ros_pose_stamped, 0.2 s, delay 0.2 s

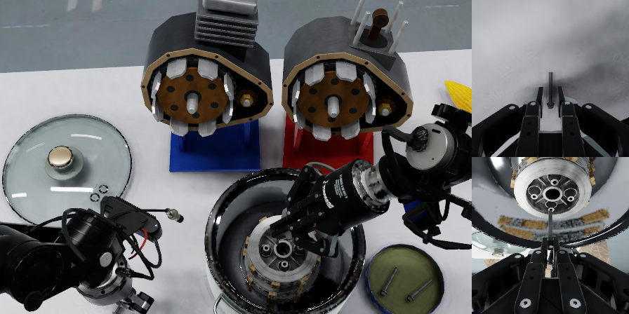R 365 10 167, -9 62 -78, -99 -14 0, 10. L 294 256 24, 0 1 -100, -46 -89 -1, 21. Camera 96 67 902, 46 1 -89, 3 -100 0
right_pose: {position: {x: 0.3653, y: 0.0101, z: 0.1671}, orientation: {x: -0.712, y: 0.619, z: 0.250, w: 0.218}}
right_gripper: {position: 0.0098}
left_pose: {position: {x: 0.2942, y: 0.2559, z: 0.0243}, orientation: {x: -0.971, y: 0.239, z: -0.001, w: 0.003}}
left_gripper: {position: 0.0209}

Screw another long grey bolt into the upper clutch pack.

right_pose: {position: {x: 0.3620, y: 0.0271, z: 0.1500}, orientation: {x: -0.719, y: 0.610, z: 0.253, w: 0.215}}
right_gripper: {position: 0.0000}
left_pose: {position: {x: 0.2946, y: 0.2563, z: 0.0149}, orientation: {x: -0.971, y: 0.240, z: -0.001, w: 0.005}}
left_gripper: {position: 0.0000}
